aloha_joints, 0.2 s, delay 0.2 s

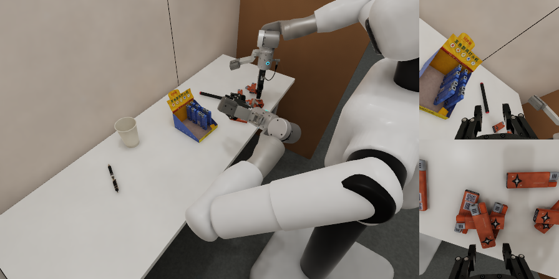R joints 110 46 -126 -80 97 66 8, 469 -303 78, 0 0 -100, 52 -85 1, 39. L joints -58 30 91 -123 -79 -49 72, 444 -9 222, 94 -24 -24, 4 -62 78, 31. Camera 64 535 750, 44 -51 -74, -77 -64 -1
[-1.021, 0.523, 1.586, -2.146, -1.376, -0.857, 1.261, 0.42, 1.921, 0.800, -2.194, -1.398, 1.698, 1.145, 0.133, 0.54]

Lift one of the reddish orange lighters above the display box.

[-1.020, 0.523, 1.586, -2.146, -1.375, -0.857, 1.261, 0.42, 1.925, 0.707, -2.330, -1.360, 1.428, 0.962, 0.434, 0.55]
